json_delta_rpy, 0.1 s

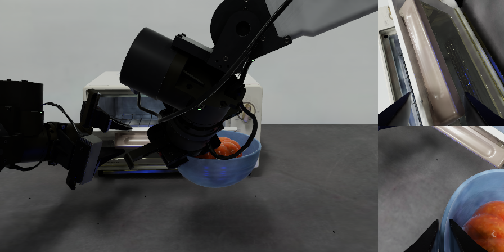R 167 40 147, 72 21 -66, 48 -84 26, 7. L 289 136 134, 68 -71 -20, 7 32 -94, 42. Camera -343 30 339, 96 -2 -28, -2 -100 0

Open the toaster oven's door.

{"right": {"grip": 0.00}, "left": {"position": {"x": 0.6, "y": 7.3, "z": -4.0}, "rotation": {"roll": 0.2, "pitch": 4.2, "yaw": 4.0}, "grip": 0.77}}
